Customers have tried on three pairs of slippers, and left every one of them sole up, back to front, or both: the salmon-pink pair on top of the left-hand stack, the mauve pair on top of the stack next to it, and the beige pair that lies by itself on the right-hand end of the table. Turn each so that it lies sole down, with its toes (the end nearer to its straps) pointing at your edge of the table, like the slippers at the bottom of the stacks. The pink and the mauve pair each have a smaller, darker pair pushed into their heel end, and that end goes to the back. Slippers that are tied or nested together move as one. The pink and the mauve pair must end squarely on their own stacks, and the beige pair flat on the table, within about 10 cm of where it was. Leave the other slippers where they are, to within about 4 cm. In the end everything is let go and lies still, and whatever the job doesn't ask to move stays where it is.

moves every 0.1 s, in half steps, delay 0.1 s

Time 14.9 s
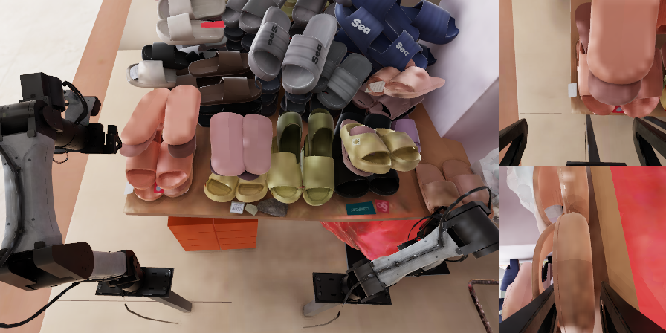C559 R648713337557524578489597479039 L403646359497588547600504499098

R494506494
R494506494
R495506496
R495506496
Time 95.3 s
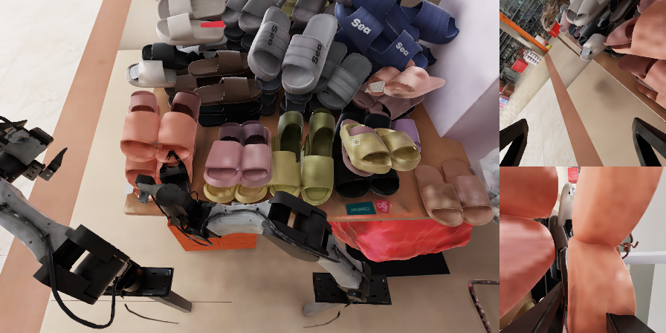C559 R442665363475504597503400505029 L375636358514529595567568469098

R494490494
R498494497
R500494500
R500494500
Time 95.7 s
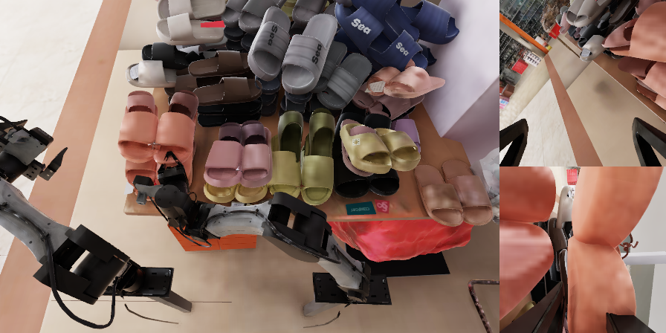C559 R441664362474503597504400504029 L375635358515528595567568469098

R500496500
hold
hold
hold
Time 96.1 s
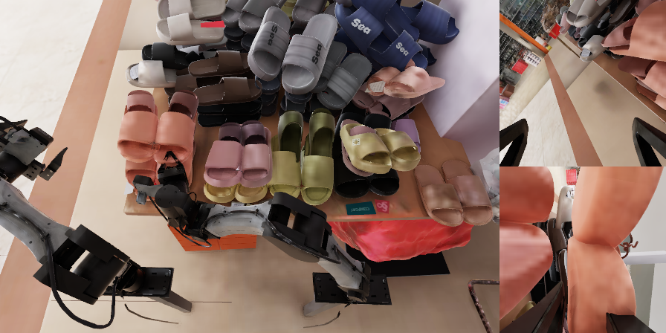C559 R441663362474502597505400504029 L375635358515528595567568469098

hold
R499504498
R498508497500498500490
R495514496
R494522494500496496490
R493530492500494496490
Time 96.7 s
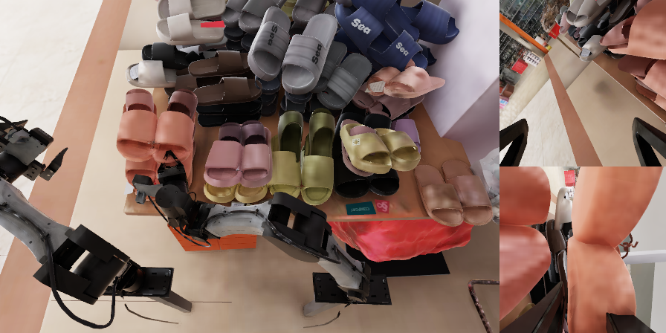C559 R441663362473501596508400503029 L375636358515529595567568469098

R492538491499494494490
R492542491497494490490
R495552491497496488490
R496556493497496488490
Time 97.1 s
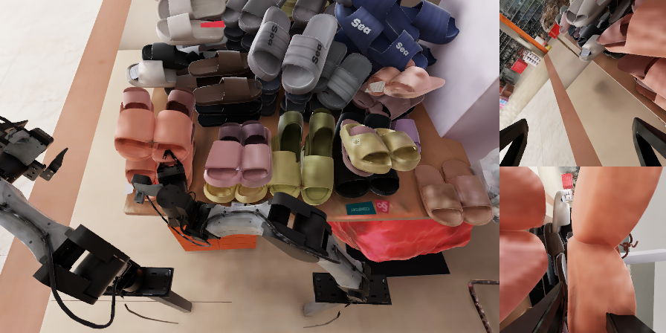C559 R441661361472500596510401503029 L375636358515529595567568469098

R496556493497498488490
R495562496496498486490
R494566494496498486490
R497562495497498488490
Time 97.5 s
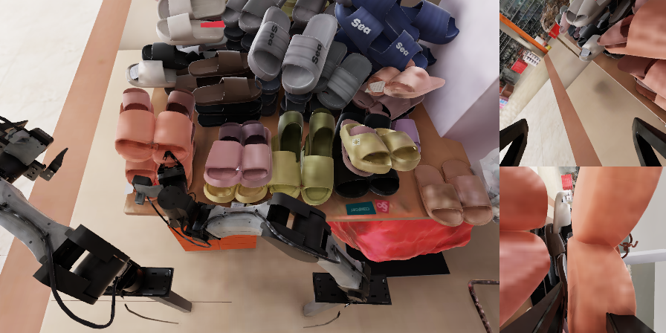C559 R440663361472499596511401503029 L375636358515529595567568469098

R497564495497498488490
R497564495496498486490
R497562495496498486490
R499564494496498486490
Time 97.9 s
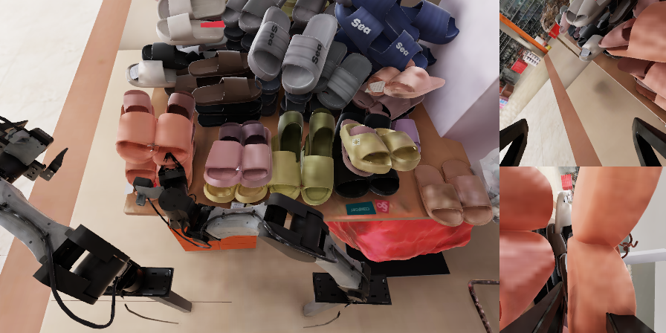C559 R440665361472499596511401502029 L375636358515529595567568469098

R499566494497498488490
R499562494496498486490
R497564495496498486490
R497566495496498486490
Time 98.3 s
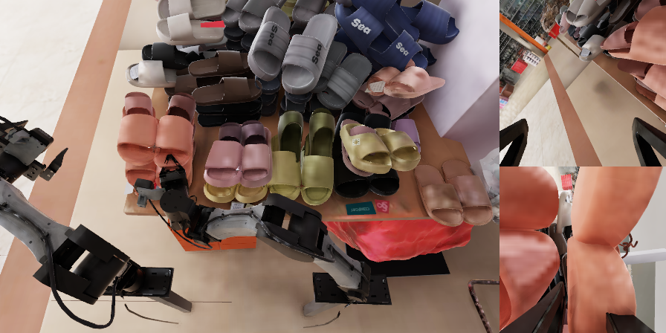C559 R441667361472499596511401502029 L375636358515529595567568469098

R499564494496498486490
R499560494496498486490
R499554494496498486490
R499548494497498488490
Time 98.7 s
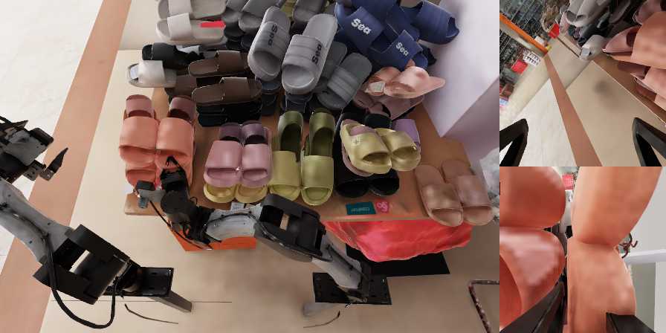C559 R440669361472500596510401503029 L375636358515529595567568469098

R499548494497498488490
R499548494497498488490
R499544494497498488490
R498530497498498492490
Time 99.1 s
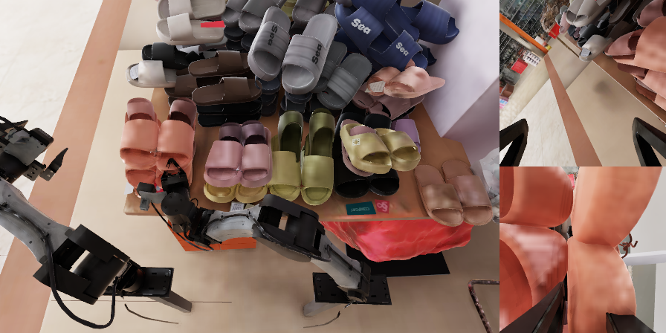C559 R440672361471500596509400503029 L375636358515529595567568469098

R498526497498498492490
R498524497498498492490
R498524497498498492490
R498522497498500492490
R499522498498500492490
R499520498499500494490
R499520498499500494490
R500500500500500500490
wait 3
R500498500500500500524
R500496500500500500524
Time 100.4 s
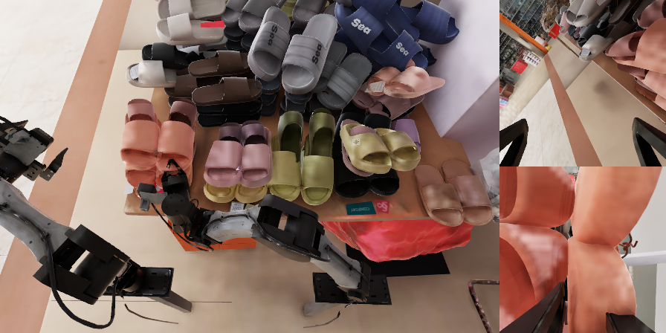C559 R440672361471500596509401503030 L375636358515529595567568469098

R500494500500500500520
R497508499
R501506486
R506506474
R514504445
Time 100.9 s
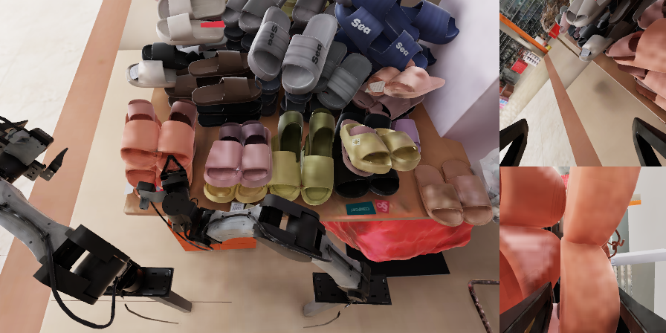C559 R441670361472499596511401502051 L375636358515529595567568469098

R523502420
R528500405
R536480410
R542442441501510513500
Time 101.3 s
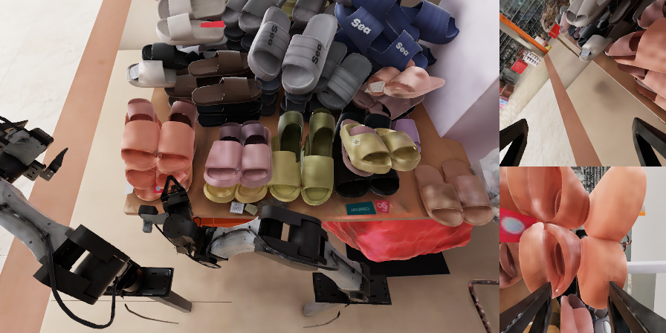C559 R441678346466504594501400505052 L375636358515529595567568469098

R543416466503514521500
R537412492502514524500
R532426507503514521500
R526436513502512520500
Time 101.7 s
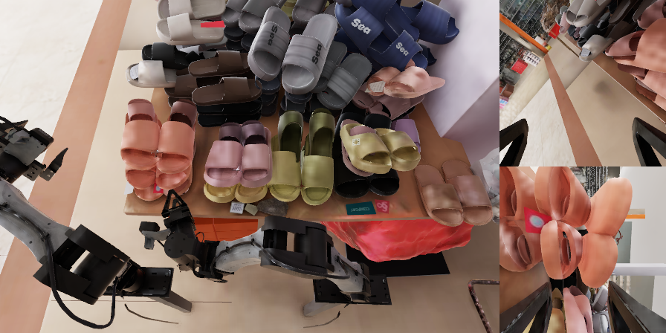C559 R444677337466504594500400504052 L375636358515529595567568469098

R524438514501512518500
R521438513501510518500
R520438511501510518500
R516446512502508515500
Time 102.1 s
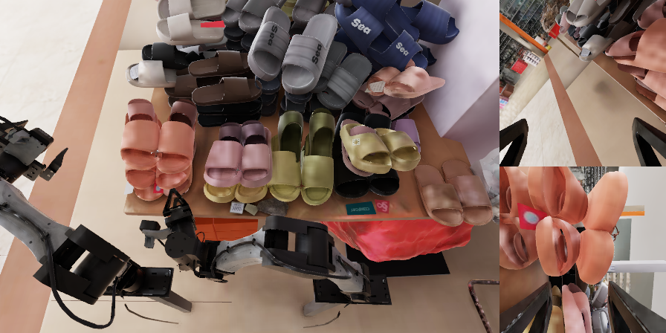C559 R445675338467503595503400504052 L375636358515529595567568469098

R513464511500506512500
R504482507500504507500
R500492504
R499494505
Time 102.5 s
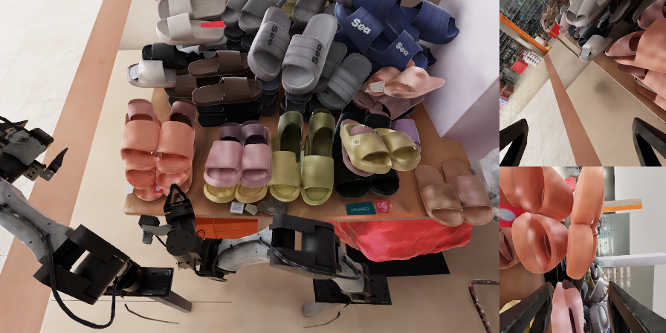C559 R447669338470501595508400503052 L375636358515529595567568469098

R498496504
R498496504
R498496504
R498496504
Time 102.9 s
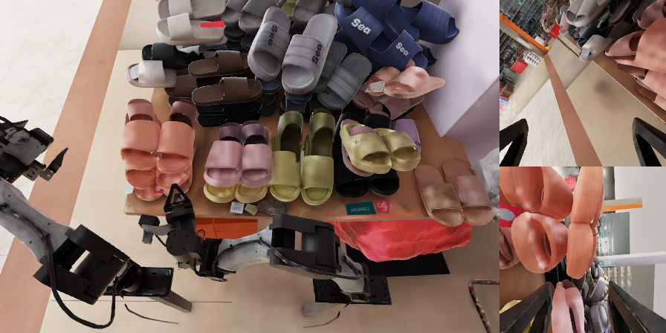C559 R447669338470501595508400504052 L375636358515529595567568469098

R498496504
hold
hold
hold
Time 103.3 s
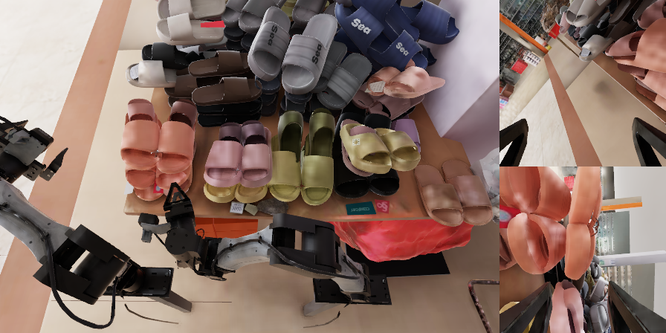C559 R447669338470501596509400503052 L375636358515529595567568469098

hold
hold
hold
hold
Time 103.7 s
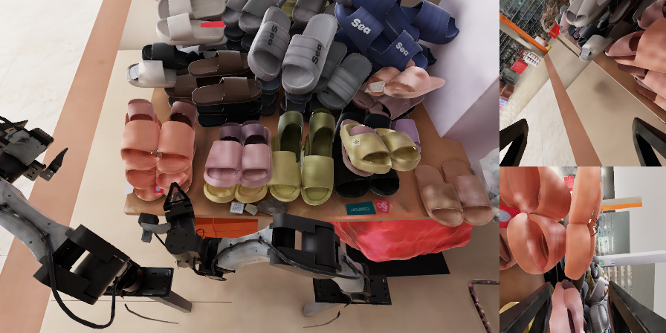C559 R447669338470501596509400503052 L375636358515529595567568469098

hold
hold
hold
hold
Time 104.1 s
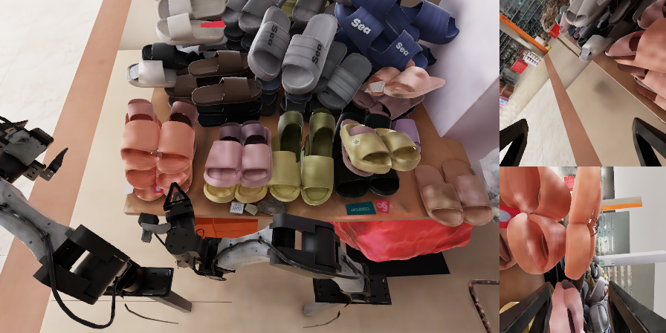C559 R447669339470501596509400503052 L375636358515529595567568469098

hold
hold
hold
hold
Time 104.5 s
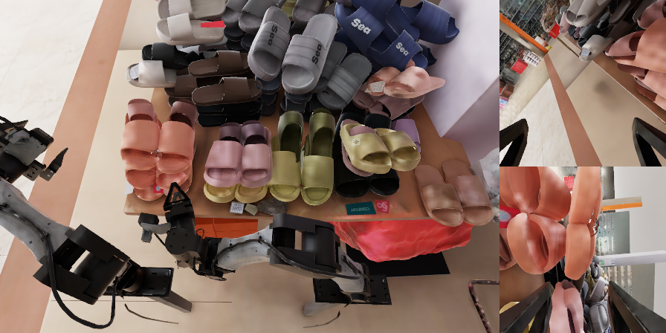C559 R447669339470501596509400503052 L375636358515529595567568469098

done
